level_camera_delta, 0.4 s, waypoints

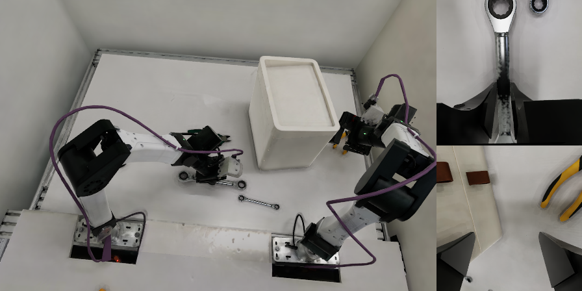R 425 796 437, -29 77 57, 90 42 -12, 90. L 7 870 324, 55 83 -11, -13 -5 -99, 17. Camera 896, 2 89 46, 100 -2 0

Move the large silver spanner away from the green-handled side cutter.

R500500500 L523504507505505488483
